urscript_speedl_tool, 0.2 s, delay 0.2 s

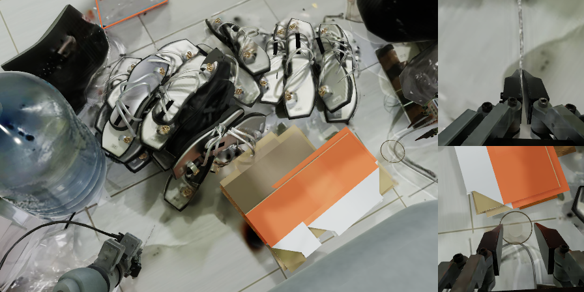R 476 968 373, -40 90 -18, -40 0 92, 34. L -207 1149 109, 21 91 36, 88 -1 -48, 4. Camera 1191, 0 94 33, 100 0 0

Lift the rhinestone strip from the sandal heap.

speedl(in_tool([0.000, 0.000, 0.000, 0.00, 0.00, 0.00]), a=5) # right
rq_move(171) # right
speedl(in_tool([0.001, 0.005, 0.003, -0.01, 0.00, 0.00]), a=5) # left
rq_move(255) # left
